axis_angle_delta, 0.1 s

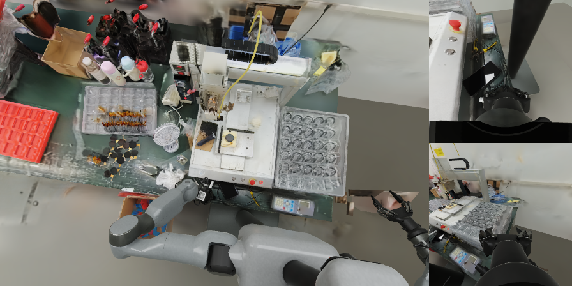R 288 -456 352, 75 32 -58, 37 -93 -3, 89. L 141 257 15, -10 -52 -85, -98 20 0, 4. Camera 222 274 1334, 18 3 -98, 15 -99 0

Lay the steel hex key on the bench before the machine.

left position: 0.0 0.2 -0.3; rotation: -0.06 -0.07 1.00 0.5; gripper: 1.4
